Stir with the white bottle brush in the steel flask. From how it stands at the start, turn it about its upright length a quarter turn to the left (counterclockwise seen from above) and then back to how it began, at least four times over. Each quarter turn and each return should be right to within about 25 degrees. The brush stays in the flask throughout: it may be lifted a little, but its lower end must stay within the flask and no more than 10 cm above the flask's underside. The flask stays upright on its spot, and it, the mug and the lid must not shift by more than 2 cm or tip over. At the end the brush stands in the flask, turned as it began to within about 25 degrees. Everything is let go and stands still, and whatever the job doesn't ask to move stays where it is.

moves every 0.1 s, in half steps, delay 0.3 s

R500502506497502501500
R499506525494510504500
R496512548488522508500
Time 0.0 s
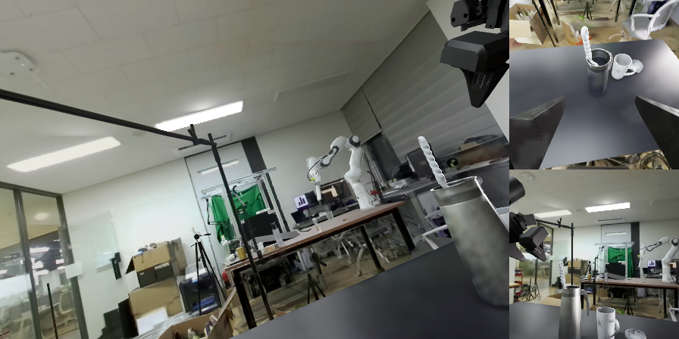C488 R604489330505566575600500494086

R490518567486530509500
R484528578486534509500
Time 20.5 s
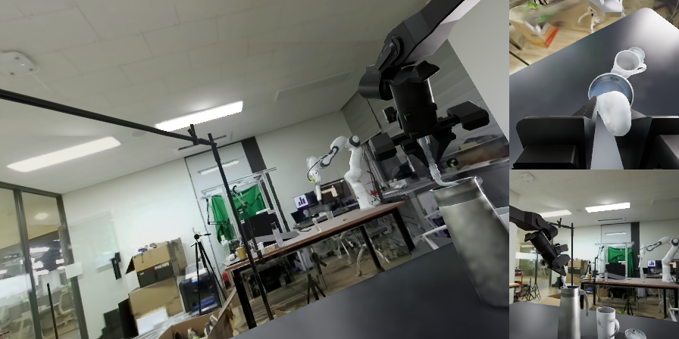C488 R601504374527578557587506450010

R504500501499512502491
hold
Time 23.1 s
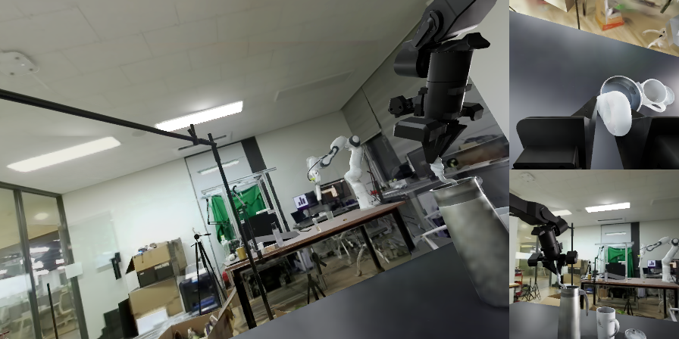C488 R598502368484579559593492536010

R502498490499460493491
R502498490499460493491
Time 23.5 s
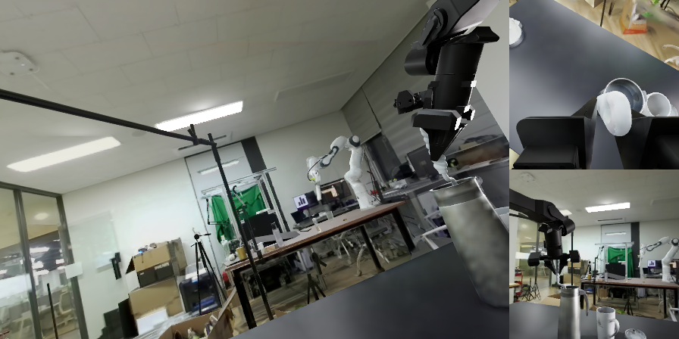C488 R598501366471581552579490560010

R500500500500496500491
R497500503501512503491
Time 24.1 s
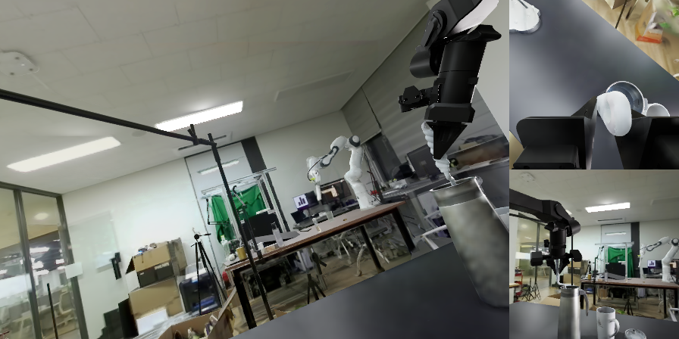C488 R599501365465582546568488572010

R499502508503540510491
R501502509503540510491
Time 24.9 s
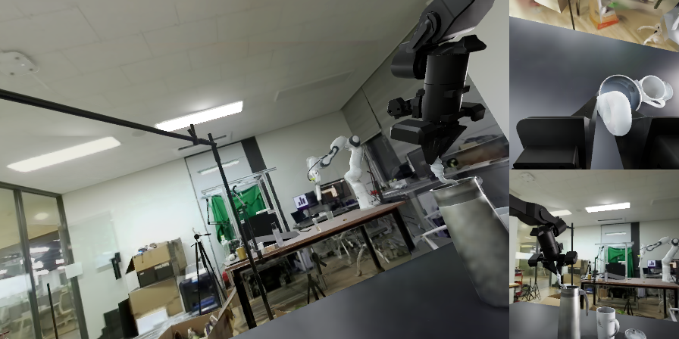C488 R598502368489579560596493526010

R504502510501538509491
R506502511501538507491
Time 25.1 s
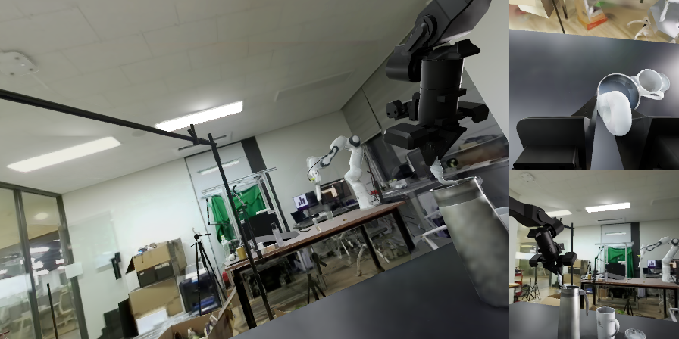C488 R598503370498578562600496509010

R504502506502524505491
R505502504502522505491
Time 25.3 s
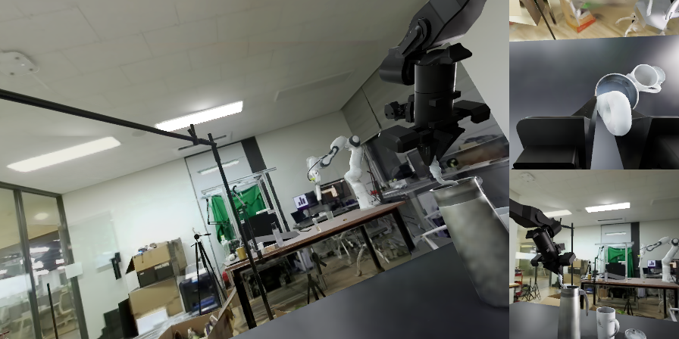C488 R598503371504578563600498495010

R507504505500524504491
R506502507500526504491
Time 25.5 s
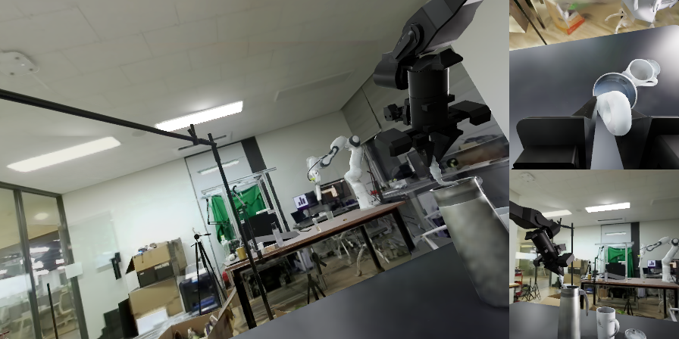C488 R599503372511578562598500483010

R504504506500524504491
R505506504500524504491
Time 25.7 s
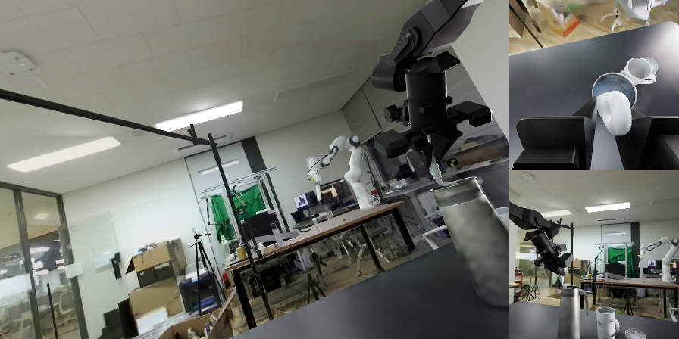C488 R599504372514578562597501476010

R507504505501526507491
R505502504502516505491
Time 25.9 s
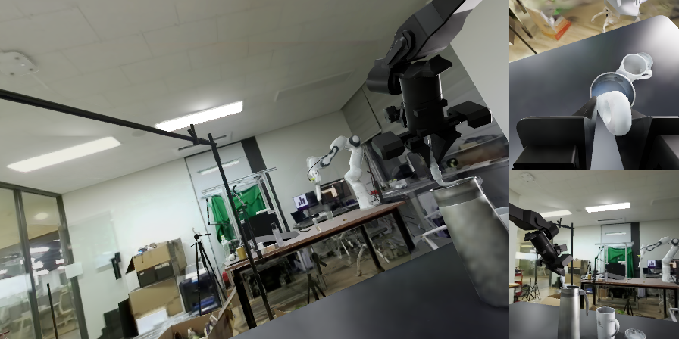C488 R600504373519578560594502467010

R503504503501514503491
R505506504500518504491
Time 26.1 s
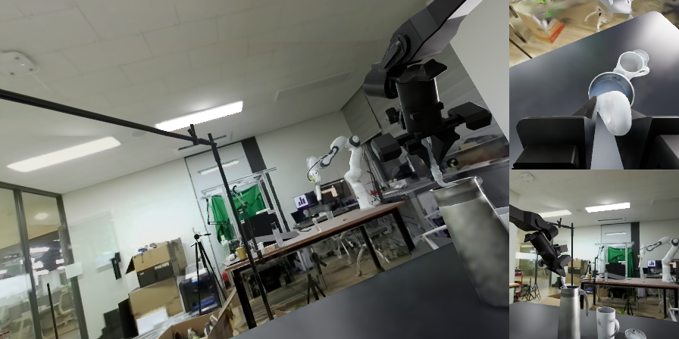C488 R600504373523578558591503459010

R507504505500522504491
R507506503500520504491
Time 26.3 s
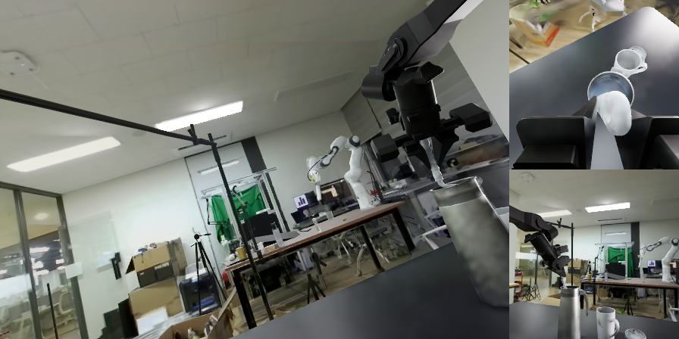C488 R601505374525578557589505454010

R505504504501518503491
R505506504500518504491
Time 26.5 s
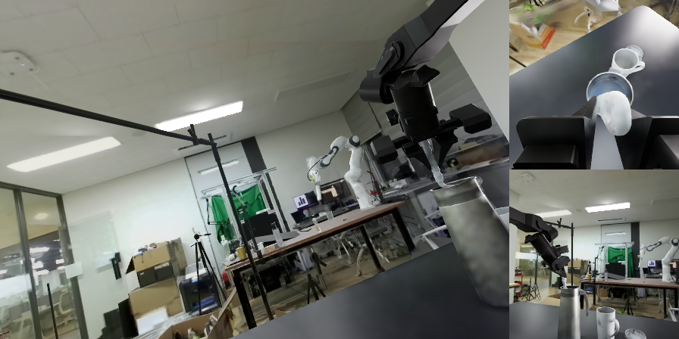C488 R601505374528578556585506448010

R502506501501512503491
R502504501
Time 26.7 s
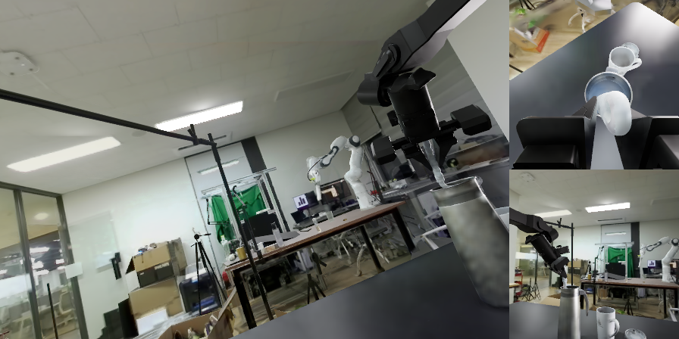C488 R602506374531578554582507442010

R500504500
hold
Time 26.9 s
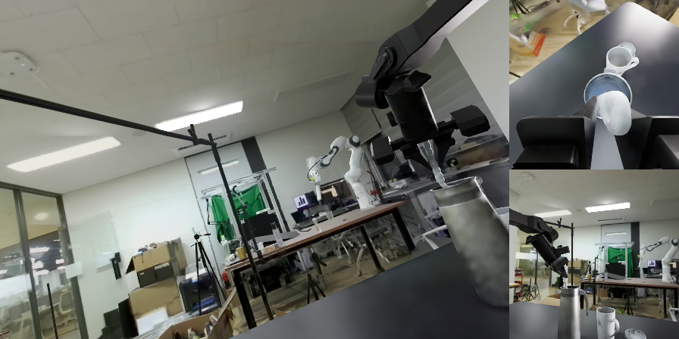C488 R602506375534578552578508438010

R498506499
R498504499
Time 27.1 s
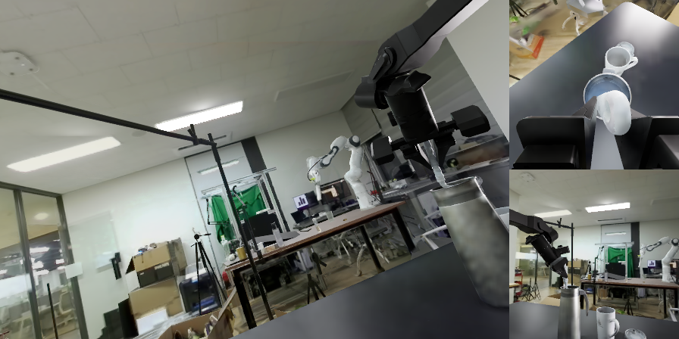C488 R602506375535578552577508437010

hold
hold
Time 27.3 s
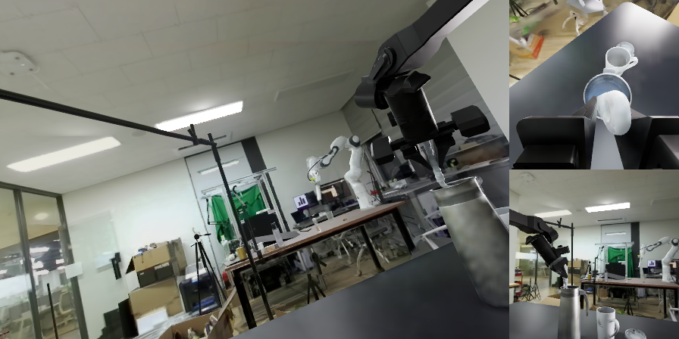C488 R602506375535578553577508437010

R500502500499500502540
R500502500499500502540
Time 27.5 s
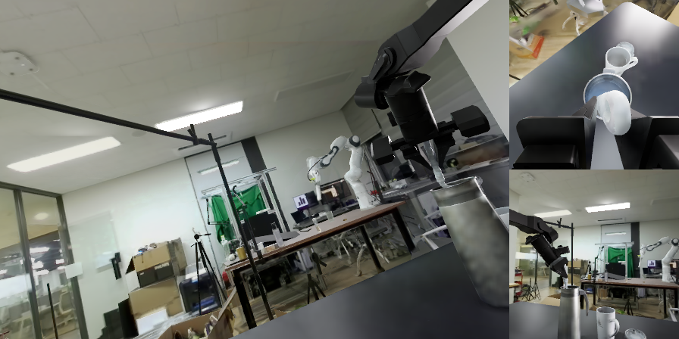C488 R602506375535578553577508437010

R500502500498500499539
R500496500501500498517
R500494500
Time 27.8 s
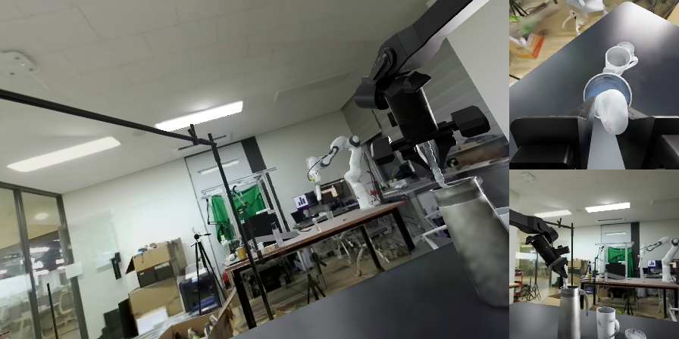C488 R602506375534578552577508437026

hold
hold
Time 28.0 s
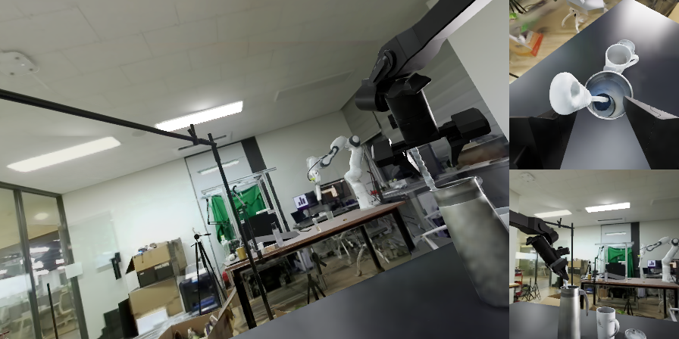C488 R602507375534579551577508437055

R496492494
R492486488500496500500
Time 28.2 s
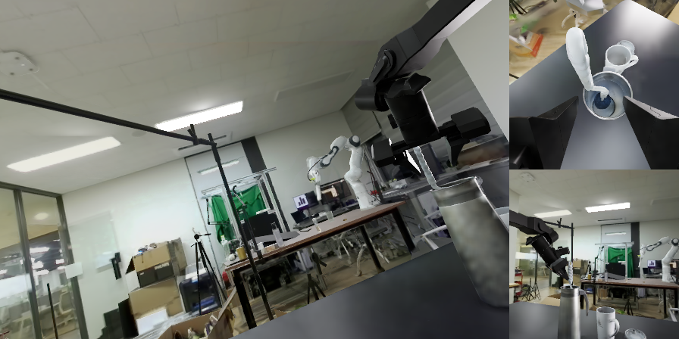C488 R602507375534578552577508437054

R481470471500492500500
R474460457499490497500
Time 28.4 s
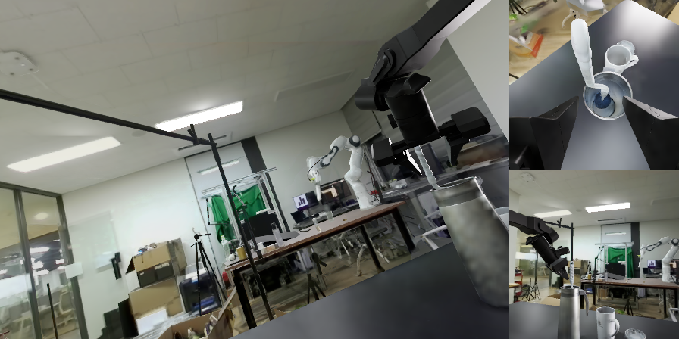C488 R602507375534578552577508437054

R469454447499488497500
R471452443501488498500
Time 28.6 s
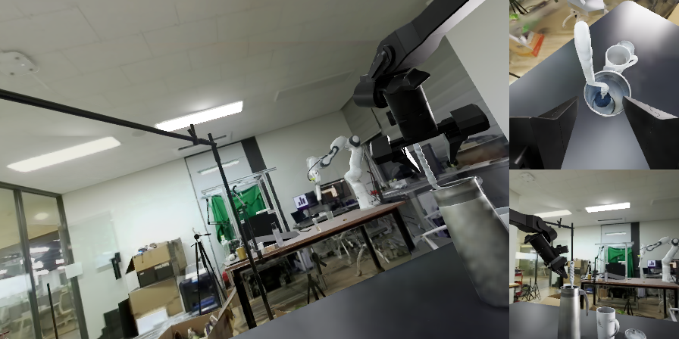C488 R601504373534578552578508438054

R477464454501490498500
R484474465501492498500
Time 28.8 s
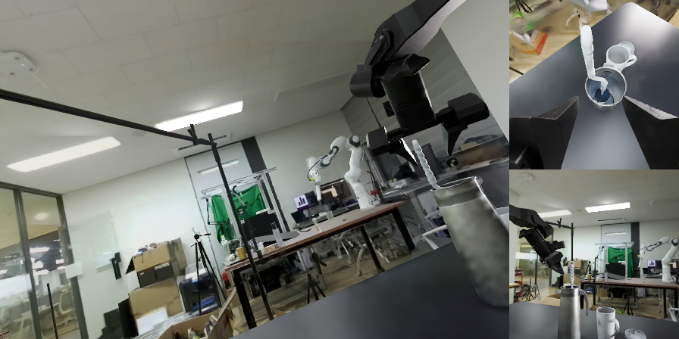C488 R598500368532578553581507441054

R492490482
R498498495
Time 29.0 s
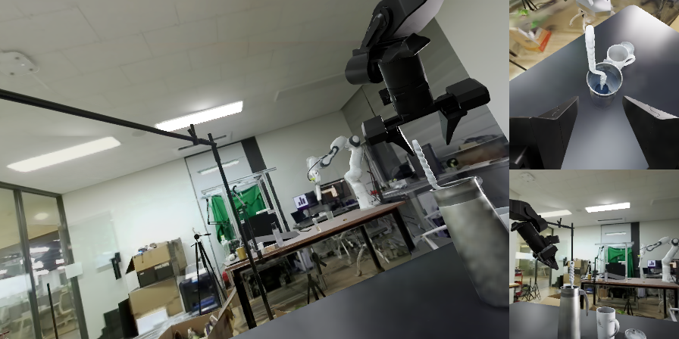C488 R595495363530578555583507445054

R500500500
hold
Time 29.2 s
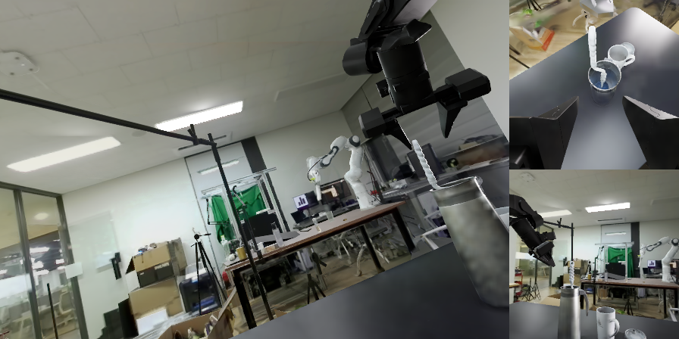C488 R594493360529578556584507447054

hold
hold
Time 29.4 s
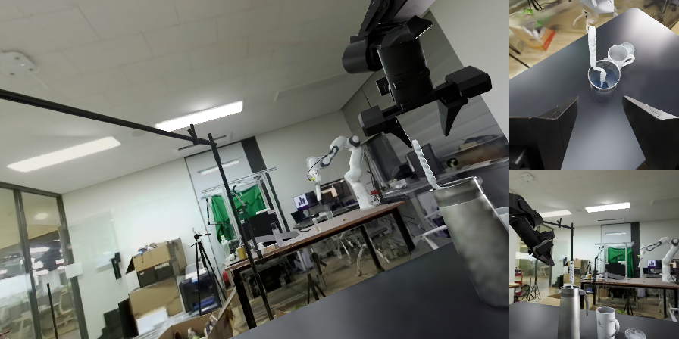C488 R594492360529578556584507447054

hold
hold
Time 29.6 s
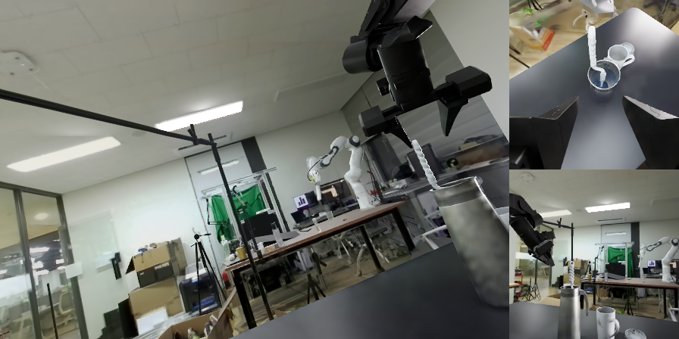C488 R594492360529578556584507447054

hold
hold
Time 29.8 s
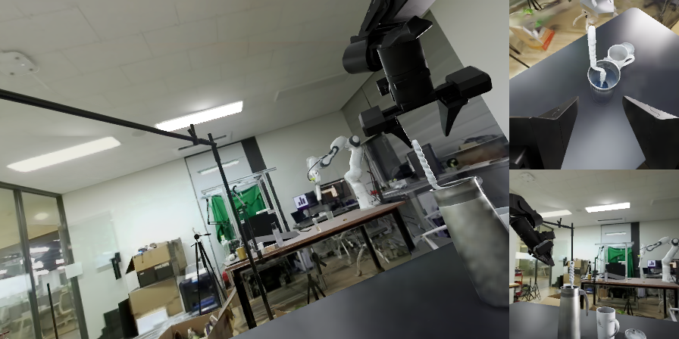C488 R594492360529578556584507447054

hold
hold
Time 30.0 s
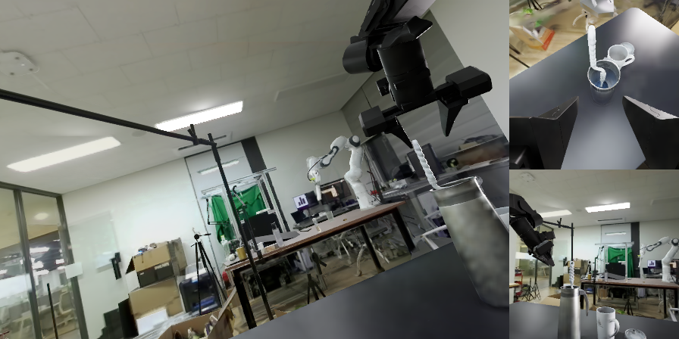C488 R594492360529578556584507447054

hold
hold
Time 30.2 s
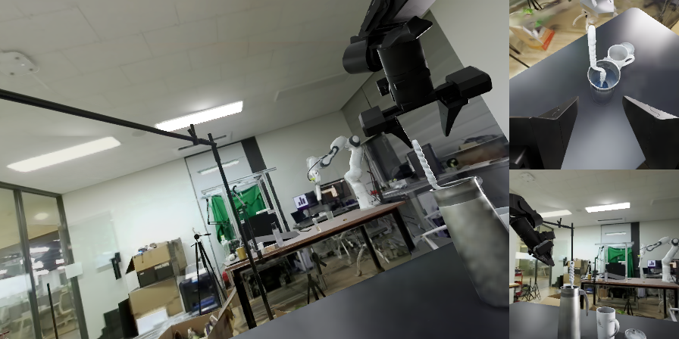C488 R594492360529578556584507447054

done
